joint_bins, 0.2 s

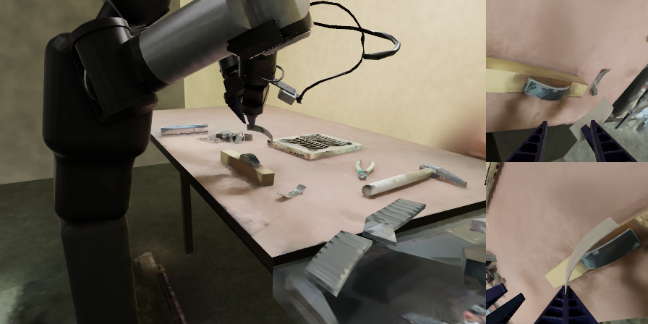R joints 66 -145 -97 -118 -110 54 22, 371 -40 140, 28 41 -87, -61 -62 -49, 1. L joints 77 152 102 -90 135 64 19, 399 25 150, 0 -61 -79, 51 -69 52, 41. Camera -108 -840 328, 47 83 -30, 87 -49 0

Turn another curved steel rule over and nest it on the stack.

131 135 124 115 134 112 126 0 134 137 137 149 137 148 166 103
